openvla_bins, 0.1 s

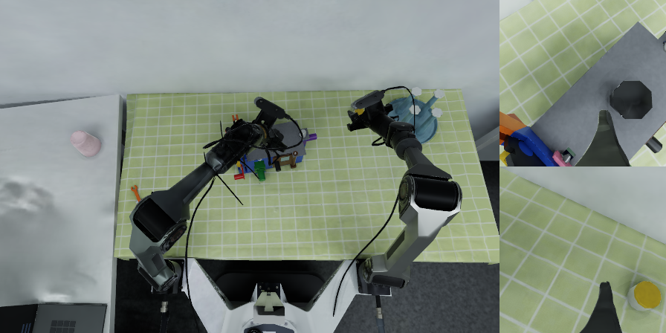R 354 -183 1005, -18 -45 88, 89 -45 -5, 50. L 60 -91 893, 33 -11 94, 83 51 -23, 47. Camera 999, -6 -33 -94

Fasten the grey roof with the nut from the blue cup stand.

131 129 132 126 126 129 128 128 128 128 128 128 128 120
